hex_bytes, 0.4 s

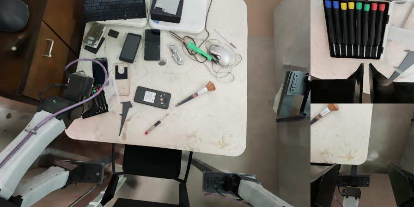R 350 445 93, 3 88 48, 100 -1 -4, 87. L -256 693 126, -11 93 35, 95 -1 32, 9. Camera 766, -1 98 20, 100 1 0

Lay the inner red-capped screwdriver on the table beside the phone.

8008008008008008000007BD7FB89B8017E77FFE7B
